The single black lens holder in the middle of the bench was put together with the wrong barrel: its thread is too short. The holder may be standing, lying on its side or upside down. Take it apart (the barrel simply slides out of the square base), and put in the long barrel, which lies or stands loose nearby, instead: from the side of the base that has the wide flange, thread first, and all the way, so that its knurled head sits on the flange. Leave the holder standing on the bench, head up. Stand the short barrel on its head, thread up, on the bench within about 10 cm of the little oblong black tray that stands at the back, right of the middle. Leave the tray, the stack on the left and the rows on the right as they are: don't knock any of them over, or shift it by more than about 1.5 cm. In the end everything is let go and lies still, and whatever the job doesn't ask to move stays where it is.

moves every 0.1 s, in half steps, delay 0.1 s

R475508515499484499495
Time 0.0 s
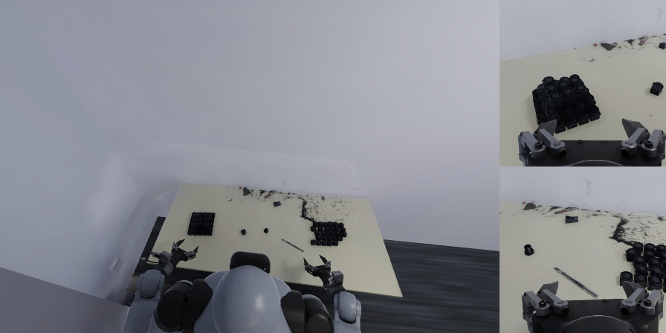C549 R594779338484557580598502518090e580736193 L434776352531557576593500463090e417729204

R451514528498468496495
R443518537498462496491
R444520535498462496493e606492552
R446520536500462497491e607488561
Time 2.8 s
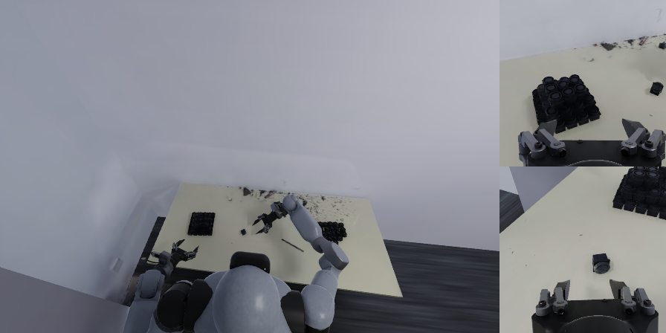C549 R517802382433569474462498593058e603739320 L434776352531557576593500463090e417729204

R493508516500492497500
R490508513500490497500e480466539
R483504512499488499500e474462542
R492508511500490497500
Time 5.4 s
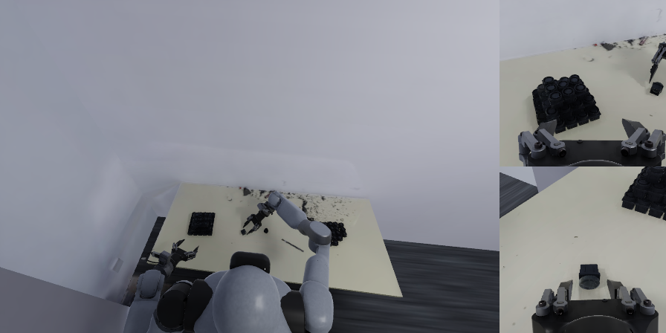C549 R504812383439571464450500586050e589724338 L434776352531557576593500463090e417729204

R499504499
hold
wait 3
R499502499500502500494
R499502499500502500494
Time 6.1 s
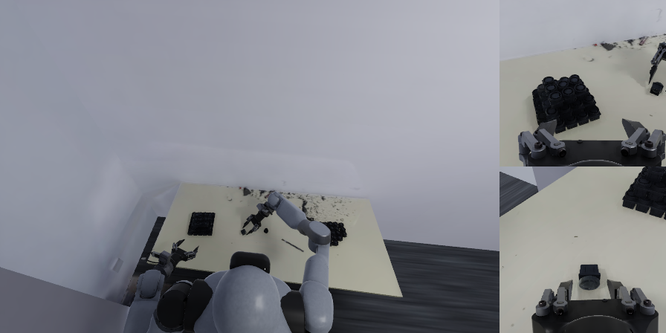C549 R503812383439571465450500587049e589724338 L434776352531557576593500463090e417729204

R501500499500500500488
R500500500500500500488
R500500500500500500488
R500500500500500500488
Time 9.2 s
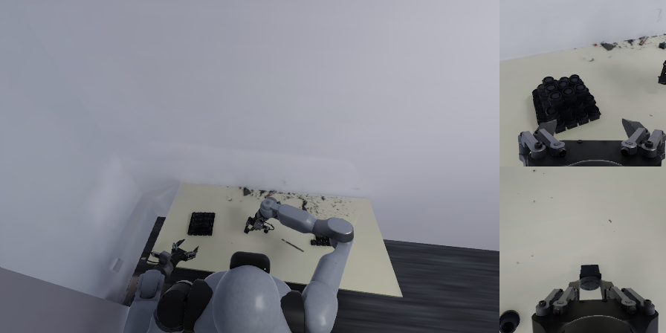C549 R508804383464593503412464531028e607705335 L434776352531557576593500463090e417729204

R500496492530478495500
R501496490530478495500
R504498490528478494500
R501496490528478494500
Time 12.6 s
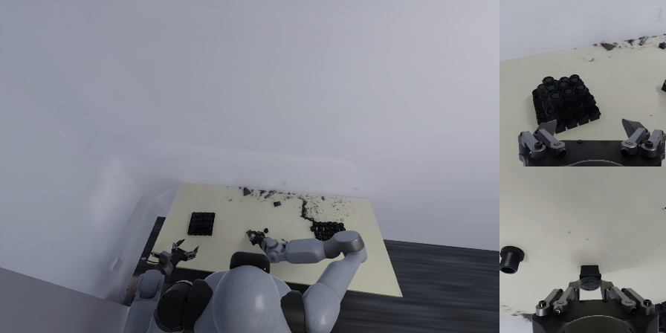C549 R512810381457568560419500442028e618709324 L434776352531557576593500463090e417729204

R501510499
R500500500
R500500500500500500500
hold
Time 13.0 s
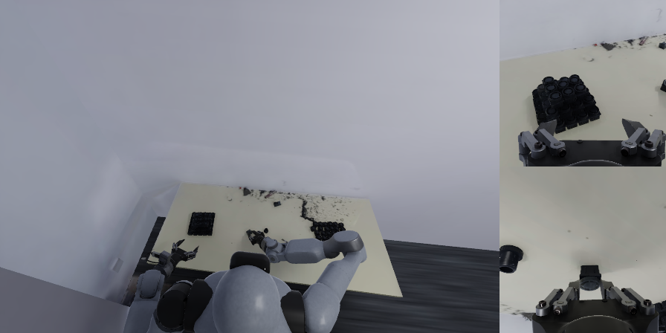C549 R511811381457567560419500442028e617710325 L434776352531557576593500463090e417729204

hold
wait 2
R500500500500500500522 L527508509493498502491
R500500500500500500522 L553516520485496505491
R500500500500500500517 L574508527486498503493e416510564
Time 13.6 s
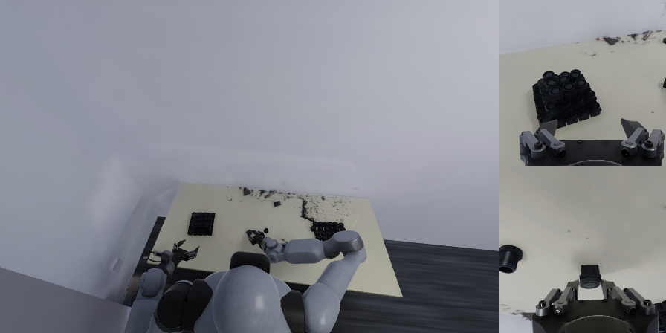C549 R511811381457567560419500442039e617710325 L436779352528562573594499465086e413730207

R500500500500500500505 L577506530487498505489e339450601
L578520520482502505491
L578524514480502506494e348450673
R504488496 L574520518482502507490e395480685
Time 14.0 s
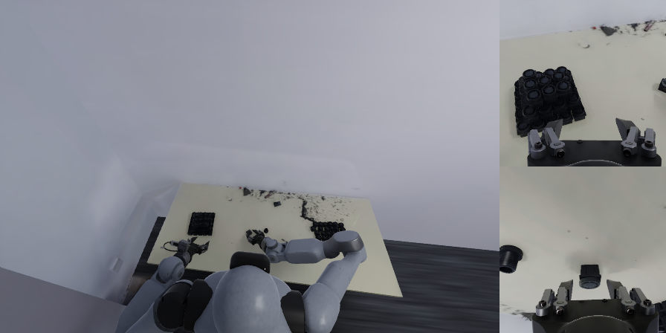C549 R511811381457567560419500442049e617710324 L449782358523570567595498469074e389726229

R508474489 L575516520483500506491
R508466489 L570514525485500505494
R518464484497502503500 L571514527485500505493e499540663
R529462481496504504500 L567514531486498506494e520546658
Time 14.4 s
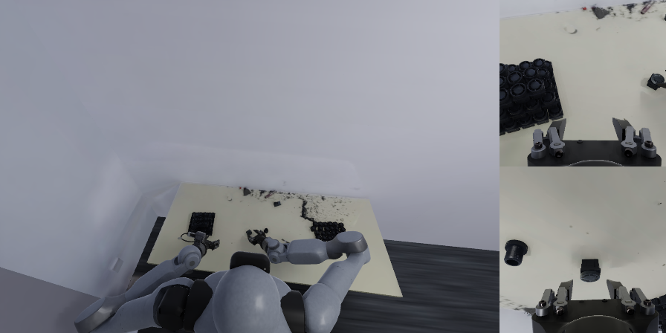C549 R513806380457567560419500442049e620707322 L463786362519580557596497472065e378730263

R532462481496504504500 L567514531486498506495
R543466478490504507500 L566514530486498503495
R556470476487506510500 L566514530486498503500e564550609
R566470480490510510500e555476417 L563516530486496506500e569540607
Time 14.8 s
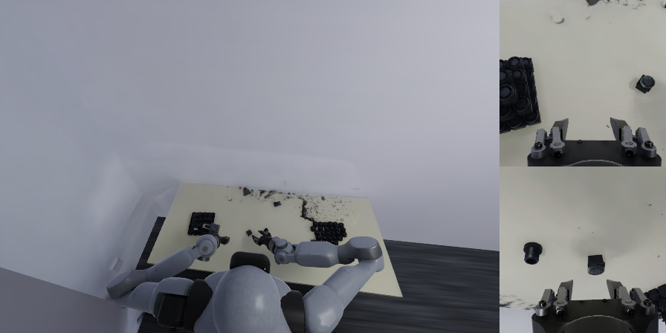C549 R521800376456568558417493445049e629701313 L475789366515587548597497475058e386740289

R539482485493506507500e534490444 L543508522492498503500
R538480486493506507500 L541508520492498503500
R549476481490508510500 L547516523486496506500e520428633
R566470480489510512500 L554514533485498507500
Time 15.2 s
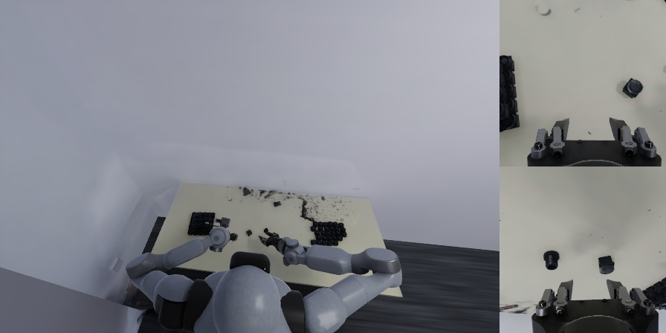C549 R532796372454569556415484450049e637697300 L486792370512591540597497478057e395742308

R542480485492506506500 L533508526492498506500
R542480488492506506500 L534510525492496506500e537458574
R550474479490506510500 L547518520486496506500e553454584
R569472483490510510500e521488401 L556514531486496506500
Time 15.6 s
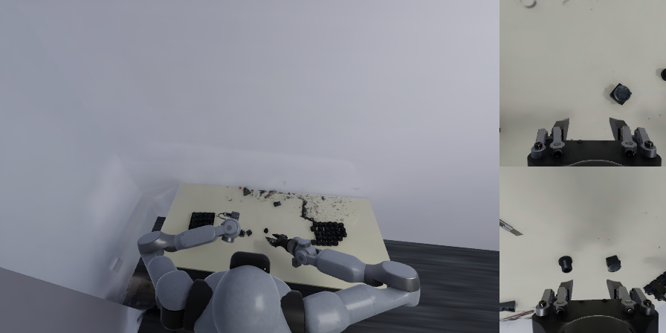C549 R542791368453570553414476456049e642693286 L496795373508595531598498480057e402731328

R542480488493508507500 L534510525492496506500
R541478489493508507500 L536512523492496506500e548470549
R549474481489506512500 L546516522487496505500e560470553
R563472486490510510500 L554514530487496505500
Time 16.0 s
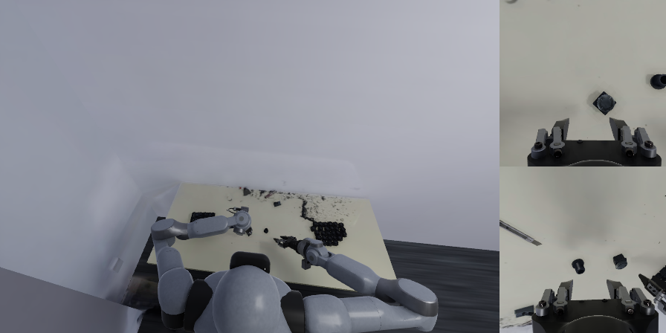C549 R553788364451571551413467462049e645691270 L505798377505597522598499482057e414726340

R547480495494508506500 L536512523490496504500
R537482494494506506500 L513506512
R535482492494506506500 L497502506e500454520
R537482496496506504500 Le496442524
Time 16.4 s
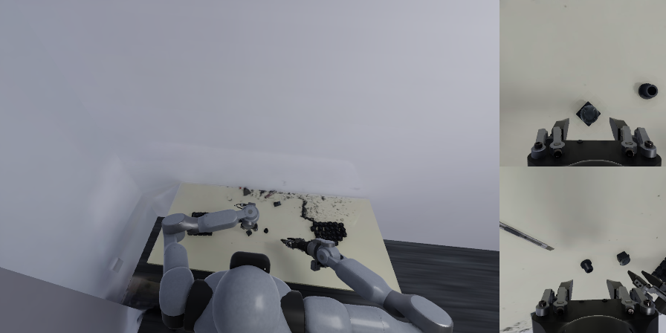C549 R562784361450571549414461469049e645689258 L512800380503599516599500484057e423723346

R527486498496504504500 L492496509
R523488500 L497500503
R518490498497502503500 Le500462514
R516490498 Le500450517
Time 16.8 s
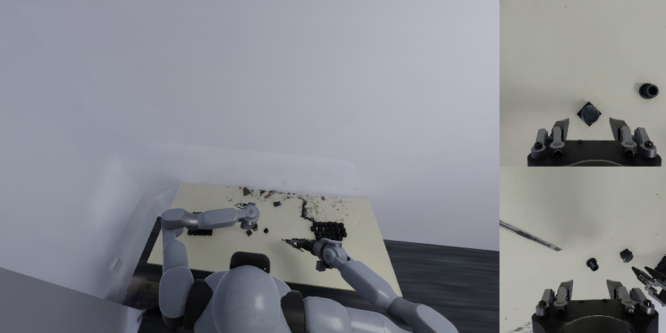C549 R567782360449571548414457472049e644689253 L512800380503599516599500484057e422716349

R513490501500502503500 L493498507
R513492501500502503500 L497500503
R513494501499502501500
R513492501499502501500 Le502466510
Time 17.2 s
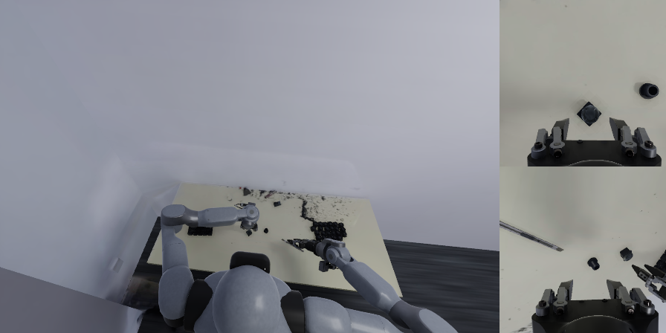C549 R569781360448571548415456473049e644689250 L511800380502599517599500484057e423711351

R507492501 Le503460511
R504496501 L494498506
hold
hold
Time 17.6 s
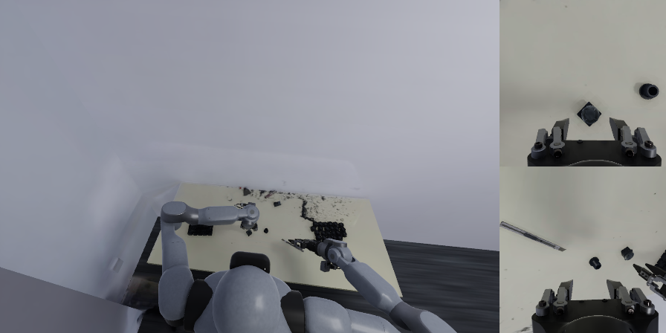C549 R571781359448571548415455474049e644689249 L511800380502599517599500484057e423706352

hold
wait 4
L501512501500498500483
L503522503500498500483
L501528501500498500489
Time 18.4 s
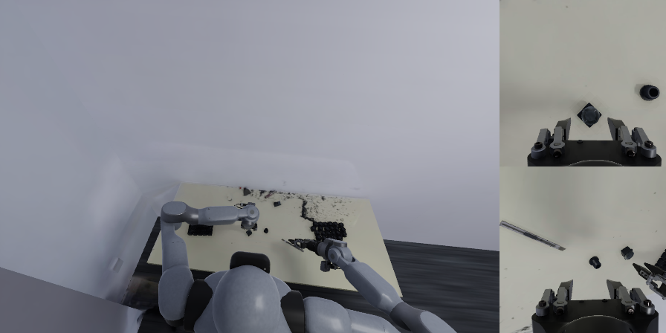C549 R571780360448571548415455474049e644689249 L511801381503598517599500485048e423706352

L501524499
L501514499e507492504
L501512499500498500495e509488505
L500510503500498500495
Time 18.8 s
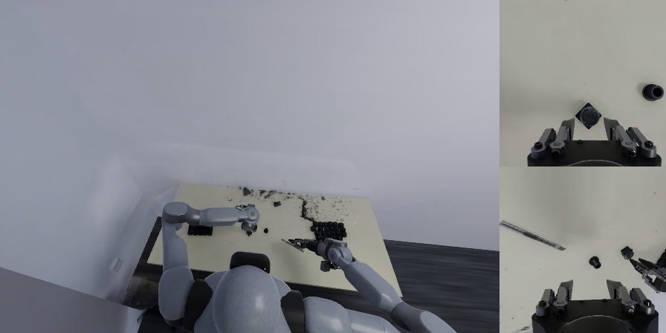C549 R571780360448571548415455474049e644689249 L512804381503599517599500486041e424707352

L500512500
L500514500
L501516499
L501512499
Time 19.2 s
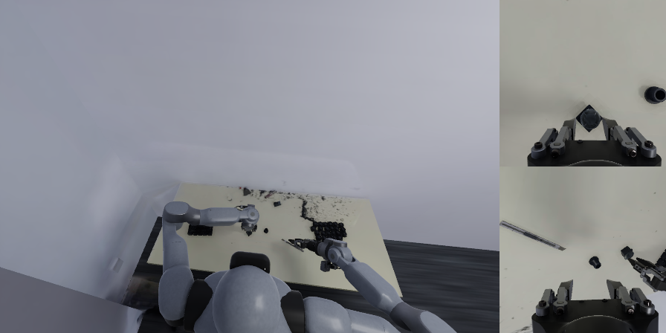C549 R571780360448571548415455474049e644689249 L512806381503598517599499487037e425707352

L501506499
hold
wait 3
L500506500
L500510500
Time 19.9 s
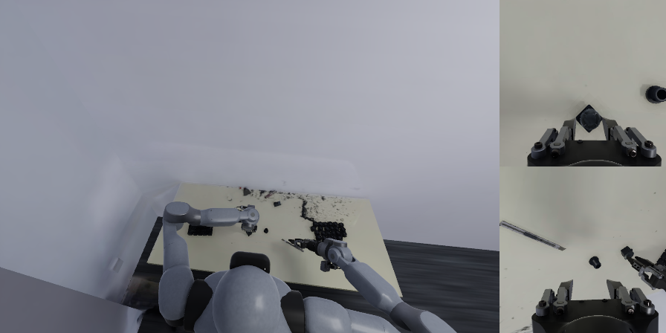C549 R571780360448571548415455474049e644689249 L512808381503599517599500486037e425708352

L499512499
L499510499
L500510500
L500508500
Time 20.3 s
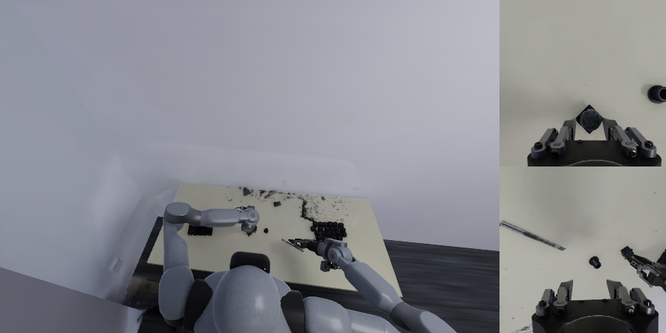C549 R571780360448571548415455474049e644689249 L512810381503599517599500486037e425709352

L500508500
L500508500
L500500500
L500500500
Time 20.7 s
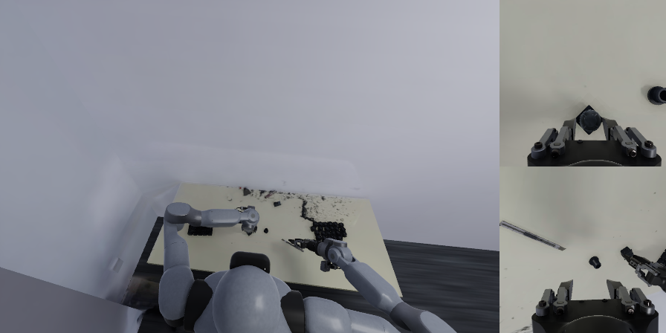C549 R571780360448571548415455474049e644689249 L512810382503598517599500486037e426709352

L500498500
L499496499
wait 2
L500496500
L500496500500500500494
L500496500501500499494
L500496500501500499488
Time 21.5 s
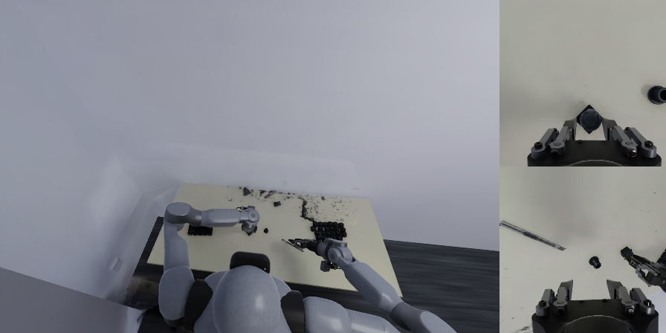C549 R571780360448571548415455474049e644689249 L512810381503599517599500486034e426709352

L500496503500500500488
L501498501500500500488
L500498503500500500488
L500498503500500500494
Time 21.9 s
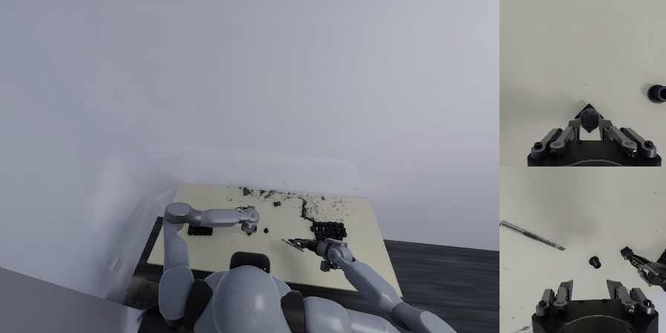C549 R571780360448571548415455474049e644689249 L512810381503599517599500486025e426709352

L500498503500500500494
L502498504501500499494
L502498504501500499504
hold
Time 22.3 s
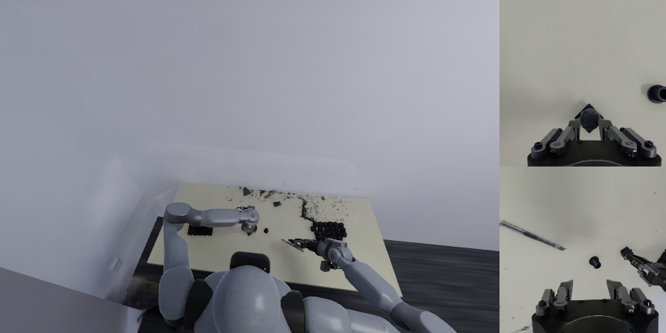C549 R571780360448571548415455474049e644689249 L512810381503599517599499486025e425709352

hold
L500484500
L500472500
L501448501
L501434501
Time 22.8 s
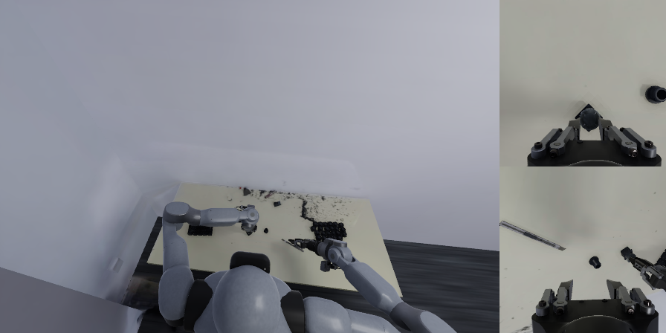C549 R571780360448571548415455474049e644689249 L512806381503599517599499486025e425707352

L503452503
L504484501
hold
hold
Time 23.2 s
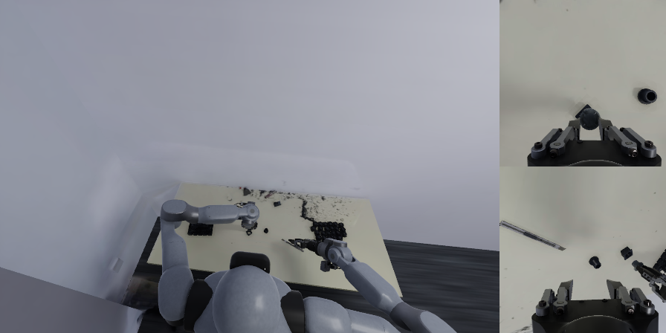C549 R571780360448571548415455474049e644689249 L512799382504598517599499486025e422704352

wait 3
R487492502506488500500 L500492492500498486500
R475484503513476501500 L503482486499496469500
R472484506516470501500 L498478484501494462500
R473484508514470503500 L504476482502494460500
R475484509514470503500 L504476479501496462500e415530435
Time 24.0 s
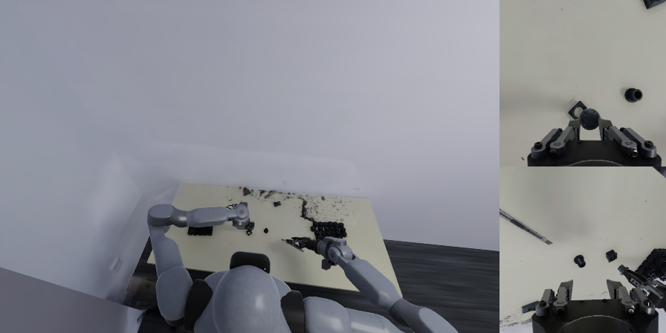C549 R565777359439566544422456456049e644689252 L513796380524595518597478489025e410705345

R473484510516470501500 L502476480501496462500e422532431
R475484509516470501500 L505478480501494462500
R472482509517470502500 L504478482501494462500
R475484509516472501500 L501476482501496462500
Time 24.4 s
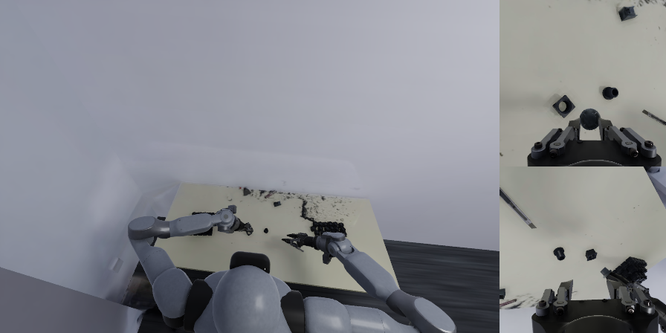C549 R559773360428560535435461435049e645689259 L514791376549585520587452492025e394709332

R473484508516470501500 L497478483501496462500
R472482509517470502500 L500478483501496462500
R475484509516470501500 L501480482501494465500
R473486508516470501500 L500480483501494465500e468514441
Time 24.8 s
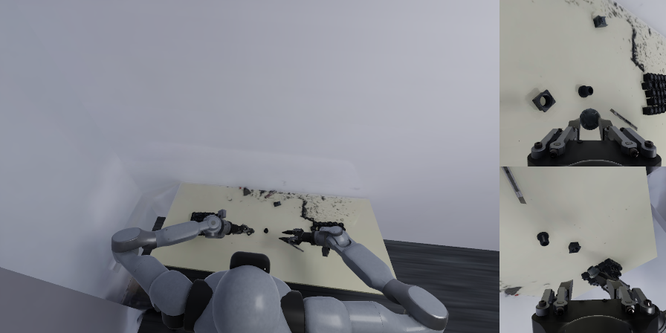C549 R553770361420555525452468418049e645689267 L515786373570568522570429493025e383710319

R473484510516470501500 L498480482499496463500e473516444
R473484508516470501500e495514543 L497482483499494463500
R472482509517470502500e494516544 L495482487499494463500
R470486508517470502500 L495484487499494463500
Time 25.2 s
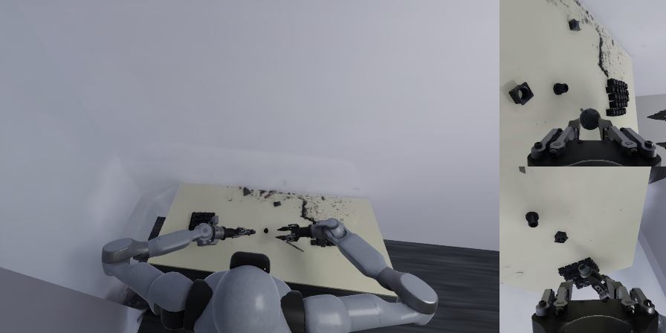C549 R547766362415552512473478406049e644691277 L516780369586545525548412495025e378713309

R472488506516470501500 L494488489501494465500
R473484508516470501500 L495488485501494465500
R472482509516470501500 L494488486499494463500
R472484509516470501500 L497488486499494463500
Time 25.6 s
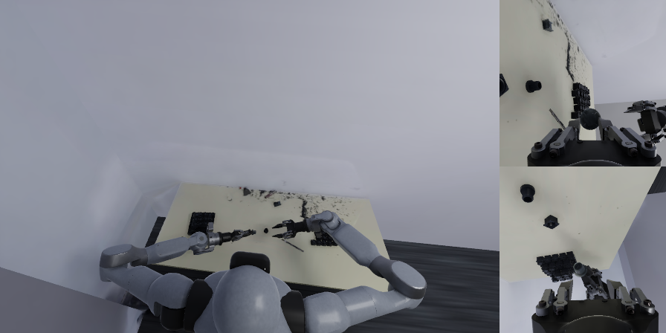C549 R540763362413550499495488401049e642692287 L516775366594519528521402496025e377716305

R472484509517470502500 L497488486501494465500
R469492506514476503500 L498488484501494465500e514548486
R468500505510482501500 L500490486498496468500e517550486
R477502500506488500500 L497496494500496480500
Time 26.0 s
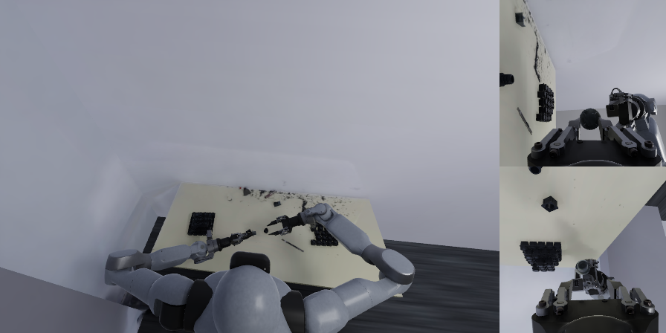C549 R534760363414549487514498401049e639693297 L517771363595493532494400496025e380723303

R483508498 L497496500501498487500
R486512497e497514506 L499492499501498487500
R481512493e497516506 L500494497500498489500
R483508495 L499498499500498492500
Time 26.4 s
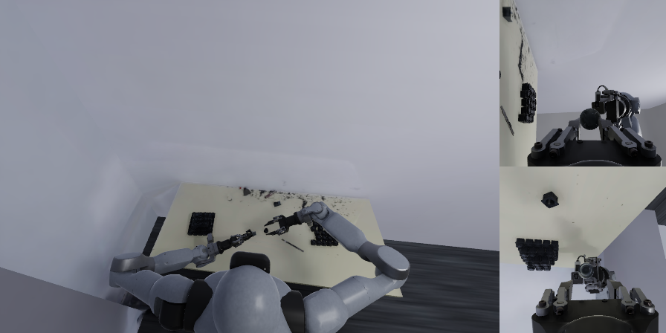C549 R531761364414549485517500401049e637694300 L517769361593483533483402496025e382728302

R486508495 L497498500501498493500
R487510496 L497496500501498493500
R486510495 L499496499501498493500
R487510493 L500496500501498493500
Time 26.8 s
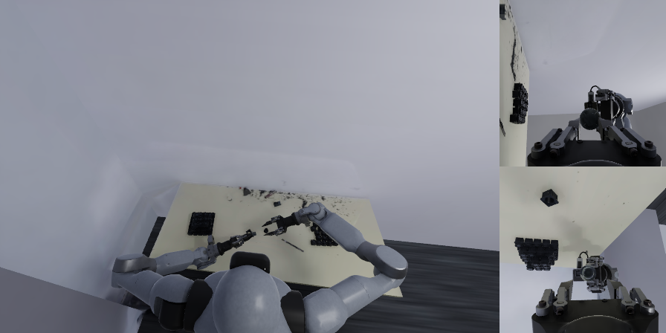C549 R528762363414549485517500401049e637695301 L516768361591477534478403496025e383730302

R490508493
R494506494
R497504494
R498504496
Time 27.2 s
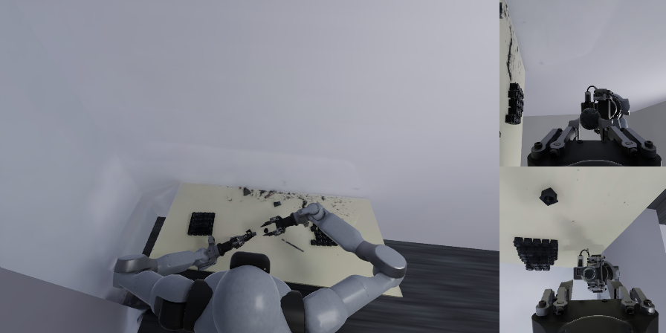C549 R527763363414549485517500401049e636695301 L517768361591475534475403495025e384732302

R498504496
R500504497
R500504497
R500504497
R500504497
R500504497
R500504497
R499504499
hold
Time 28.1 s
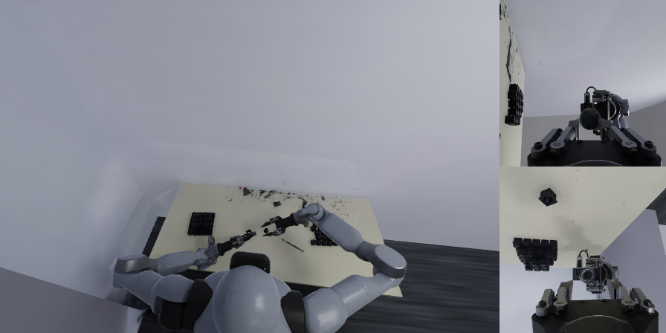C549 R527763363414549485517500402049e636695301 L516768361591475534475403495025e384732302

hold
hold
R484506499500498500494
R473512499501498501494
R472512498501500501491
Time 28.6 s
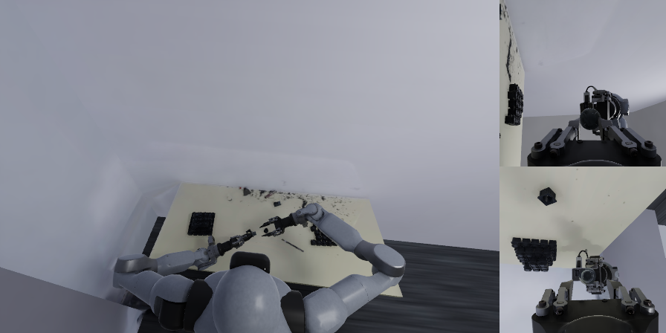C549 R525764363414549484518500402047e636696302 L516768361591475534475403495025e384732302

R484508496500500500494
R486506495499500501495
R486506497
R487506496
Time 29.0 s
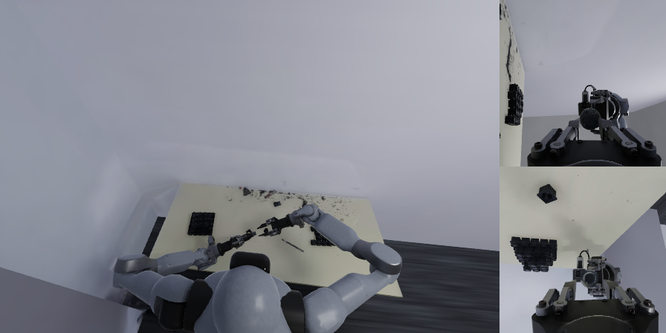C549 R521766362414549485518501402039e635697304 L516768361591475534475403495025e384732302

R487504496
R487504496
R487506496
R487506496
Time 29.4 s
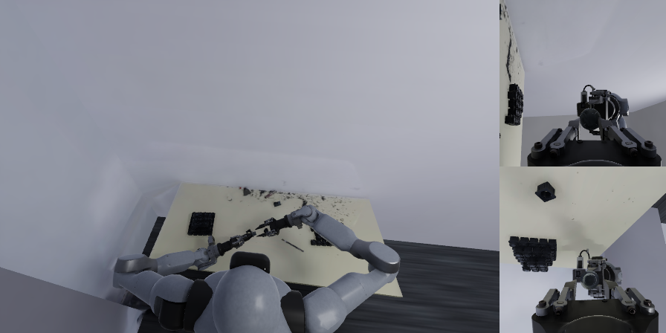C549 R519767362414548485518501402039e634697305 L516768361591475534475403495025e384732302

R493504496
R497500497500498500494
R500500500500500500494
R500500500500500500488
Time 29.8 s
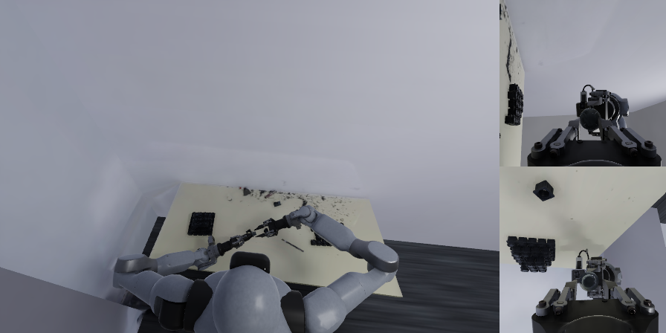C549 R518768361414548484518500402036e634698306 L516768361591475534475403495025e384732302

R501500501500500500488
R500500500500500500488
R501500501500500500488
R500500500500500500488
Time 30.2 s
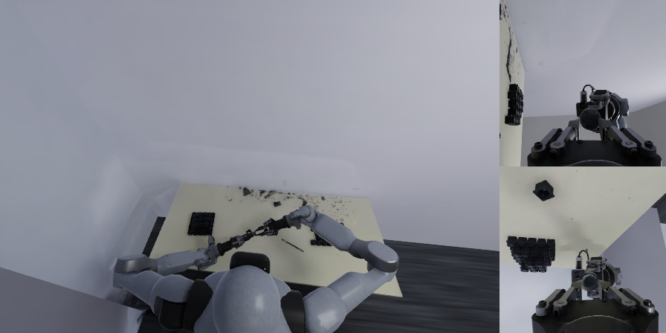C549 R518768362414548484518500402021e634698306 L516768361591475534475403495025e384732302

R500500500500500500490
R500500500500500500490
R500500500500500500494
R500498500500500500494
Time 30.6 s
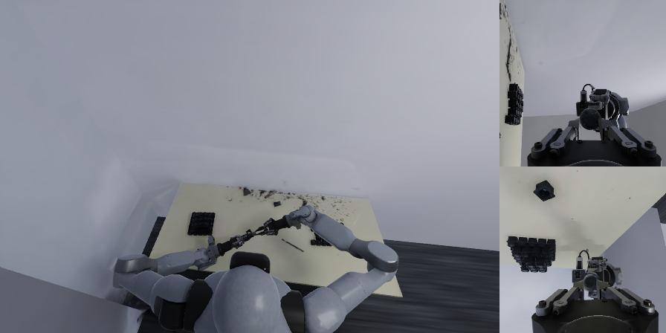C549 R518768362414549484518500402018e634698306 L516768361591475534475403495025e384732302

R501498499500500500494
R501500499500500500504
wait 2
L500500500499500499525
L500500500499500499525
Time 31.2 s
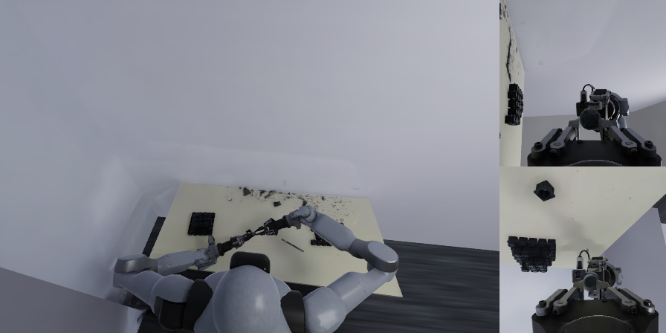C549 R518768362414549485518500402018e634698306 L516768361590475534475403495028e384732302

L501500496501502499519
L503500494501502499506
L503502494
L503500494
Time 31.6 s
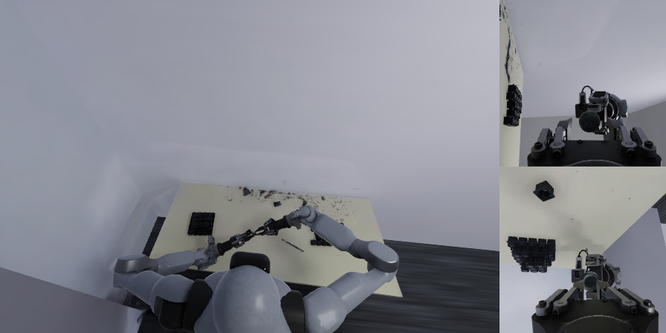C549 R518768362414549484518500402018e634698306 L516768361590474535474403495049e384732302

L503500494
L503500494
L500500494
R507494501 L476508485
R514490503 L453514477
R520494517504498493500 L444524477504502510500
R526502528508494489500 L450520480509502514500
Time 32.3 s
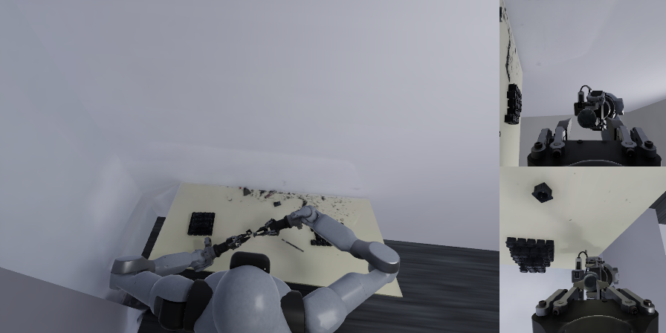C549 R520767361415550484519500402018e634697306 L510769359591474534475403494050e381729300

R531516546514490480500 L456510488516504518500
R534528557518488473500 L466506489522508524500
R532528562518486470500 L467502496526506528500
R535530562518486470500 L469498498526506528500e477456478
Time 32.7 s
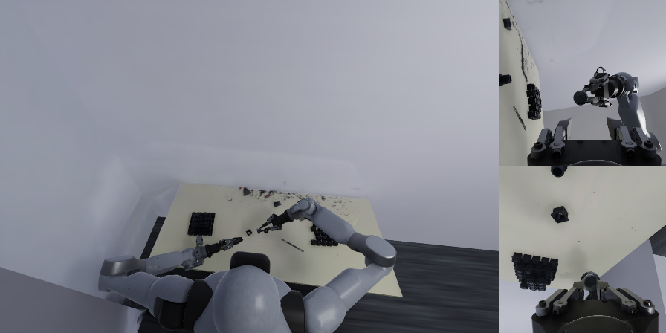C549 R526772369425564482528506404018e631694311 L501772356595485528489402483050e376721297

R534532563519486471500 L469498498526508528500
R535532562519486471500 L469498498527508526500
R535532559518486470500 L467500496526506528500
R534530560518486470500 L469498498526506528500
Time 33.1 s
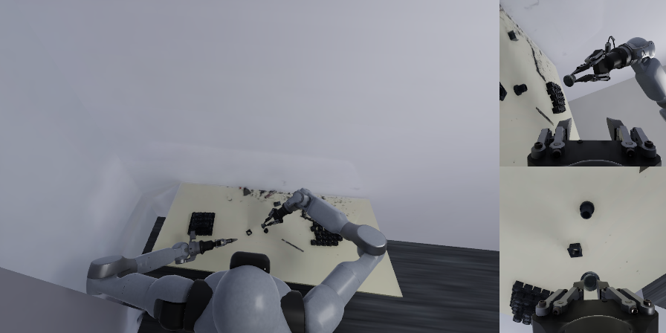C549 R533779380443581484540511409018e624691320 L494774355598500522508407464050e372712293

R534530560518486470500e464486538 L470498496527508526500
R534530560519486471500 L470496499527508526500
R532530559519486471500 L470498499526506528500
R534530557518486470500 L469498498526506528500
